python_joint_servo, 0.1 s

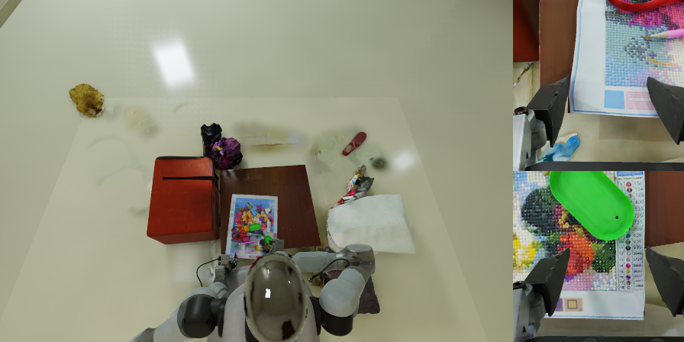R joints -22 53 -68 116 105 10 74, 263 -59 16, 32 5 -95, -10 -99 -9, 62. L joints 95 -45 6 -115 -42 1 -36, 245 185 13, 69 -10 -72, -6 -99 9, 62. Camera 67 44 1445, 44 -1 -90, -1 -100 1
right.servo_j([-0.379, 0.920, -1.181, 2.031, 1.836, 0.170, 1.299])
right.gripper.move(0.062)
left.servo_j([1.666, -0.786, 0.097, -2.015, -0.733, 0.009, -0.637])
left.gripper.move(0.062)

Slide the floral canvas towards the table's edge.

right.servo_j([-0.407, 0.932, -1.192, 2.064, 1.800, 0.216, 1.312])
right.gripper.move(0.060)
left.servo_j([1.678, -0.769, 0.115, -2.032, -0.722, 0.002, -0.608])
left.gripper.move(0.060)
